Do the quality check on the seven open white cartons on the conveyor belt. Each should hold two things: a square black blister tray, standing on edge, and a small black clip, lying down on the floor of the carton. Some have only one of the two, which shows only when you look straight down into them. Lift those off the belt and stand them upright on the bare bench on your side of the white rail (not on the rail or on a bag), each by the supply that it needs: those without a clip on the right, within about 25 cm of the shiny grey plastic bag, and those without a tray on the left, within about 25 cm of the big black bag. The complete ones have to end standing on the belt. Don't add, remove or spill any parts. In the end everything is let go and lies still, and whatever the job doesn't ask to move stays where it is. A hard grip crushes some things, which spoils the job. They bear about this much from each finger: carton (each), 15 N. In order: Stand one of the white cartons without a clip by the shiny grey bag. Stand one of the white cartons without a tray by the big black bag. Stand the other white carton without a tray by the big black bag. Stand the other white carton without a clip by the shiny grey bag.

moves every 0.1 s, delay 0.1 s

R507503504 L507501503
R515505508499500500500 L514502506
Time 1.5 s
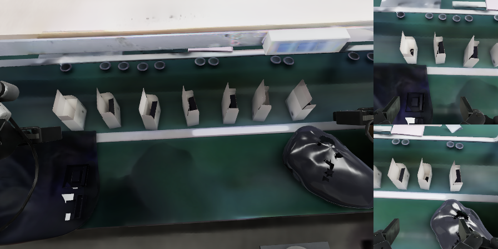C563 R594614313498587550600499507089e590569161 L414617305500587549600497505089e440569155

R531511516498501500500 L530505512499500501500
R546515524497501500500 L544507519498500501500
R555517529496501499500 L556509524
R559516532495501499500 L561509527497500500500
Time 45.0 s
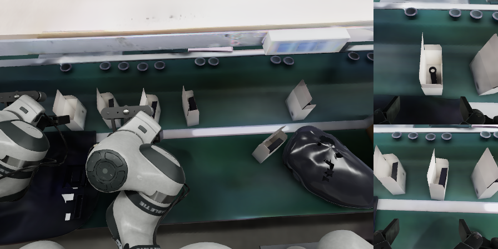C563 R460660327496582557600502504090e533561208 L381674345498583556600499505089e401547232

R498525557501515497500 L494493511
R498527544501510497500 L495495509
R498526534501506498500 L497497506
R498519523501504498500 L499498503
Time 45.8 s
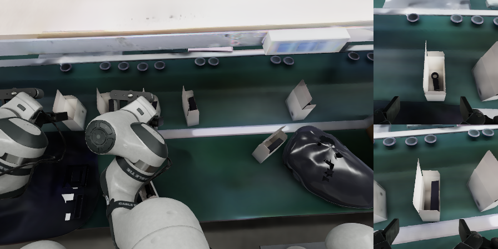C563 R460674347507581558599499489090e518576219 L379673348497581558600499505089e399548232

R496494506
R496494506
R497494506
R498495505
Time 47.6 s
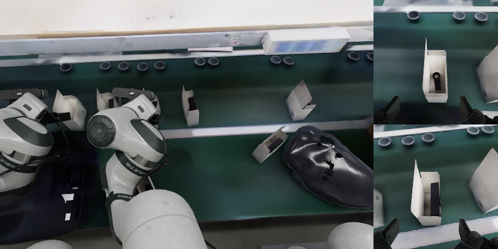C563 R461679351509582557599499486090e515580224 L379677351496582558600501506089e397550238

R497521520501497501500 L501527522
R495518518501496501500 L499526522
R495512515501496501500 L499521518
R495510513501496501500 L499519517
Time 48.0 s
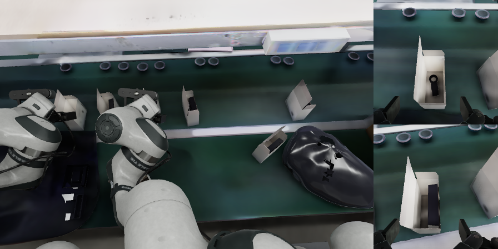C563 R462686356509582557599499485090e513585228 L380684355497582558600500506089e393555244

R494508512501496501500 L498517515
R494507510501496501500 L498515515
R495506510502496501500 L498514514
R495505509502497501500 L498512513
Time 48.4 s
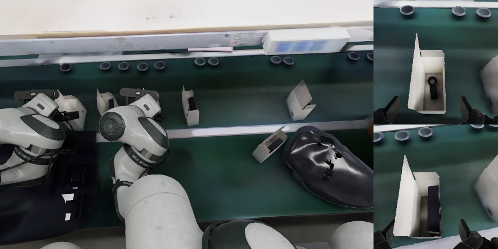C563 R462690359509582556599499486090e512587231 L380688358497582558600500505089e390558248

R495505509502497501500 L498512512
R494505509501496501500 L498512512
R494504509501496501500 L498511511
R495501508501496501500 L498508510
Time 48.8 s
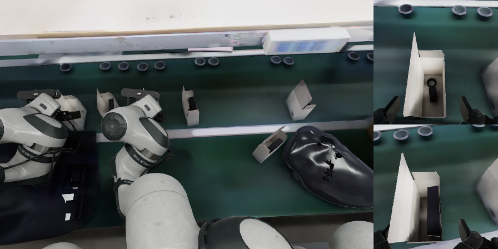C563 R462692360509582557599499485090e511589232 L380690359497582558600499505089e389560250

R495499506501497501500 L497506508
R494497505501497501500 L497505507
R494497503501496501500 L497504506
R494497503501496501500 L497504506
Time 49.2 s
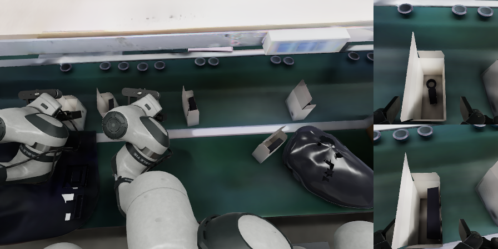C563 R462693361509582556599499485090e511590233 L380691360498581558600499505089e388561251

R495497503501497501500 L498503505
R496497503 L499502504
R497498502 L499501502
R498499501
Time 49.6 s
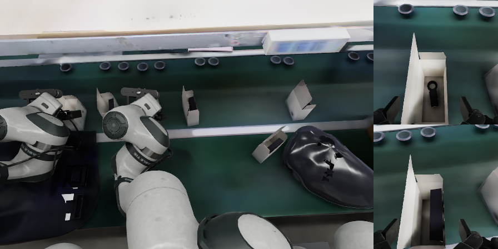C563 R461692362508582557599500487090e511590234 L380692361497581558600499506089e388562252

hold
hold
hold
hold
R500499499500500500460 L500499500500500500460
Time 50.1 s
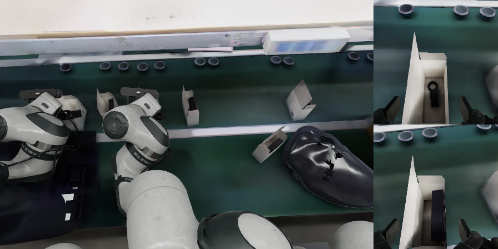C563 R461692362507581558599500488090e511590234 L379692362497581558600499506089e387563253

R500499499500500500460 L500499500500500500460
R500499499500500500460 L500499500500500500460
R500500499500500500469 L500499500500500500471
R500500499500500500479 L500499499500500500482
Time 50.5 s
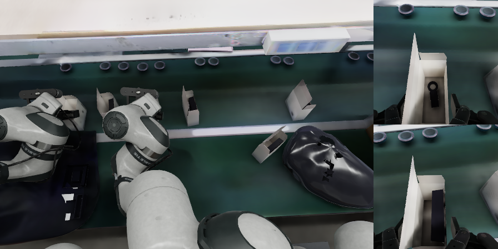C563 R460692362507581558599500488064e511590234 L379692362497581558600499506060e387563253

R501500499500500500488 L501499499500500500492
L501500499
hold
hold
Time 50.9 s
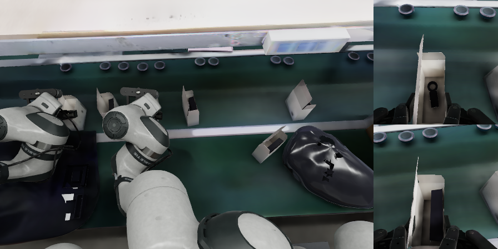C563 R460692362507581558599500488048e511590234 L379692362497581558600500506047e387562253

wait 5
R501496498 L501496499
R501493498 L501493498
R500485497 L501485497
R500478495 L501478495
R501469494 L500469493
R503464491 L500465490
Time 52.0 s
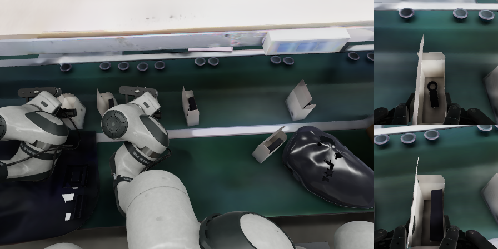C563 R459689362506581558599501489048e512588233 L379689362497580559600500505047e389561251

R505467490 L500468488
R506473490 L501473487
R508483492499501497500 L502484488497499499500
R509490494499501497500 L502492490497499499500
